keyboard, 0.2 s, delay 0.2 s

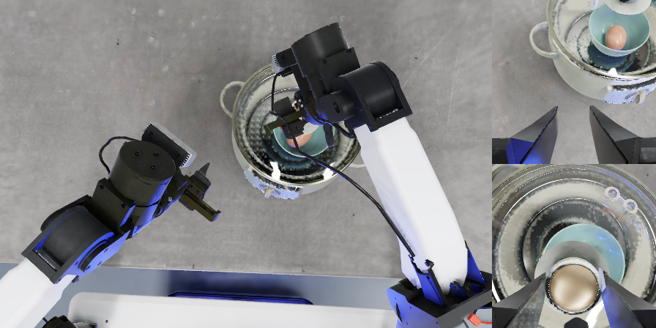R 100 626 212, -11 97 24, 91 1 41, 44. L -73 602 120, 40 77 50, 78 -1 -62, 26. Camera 826, 1 98 19, 100 -1 0

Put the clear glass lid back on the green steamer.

R> f4 s1 x44
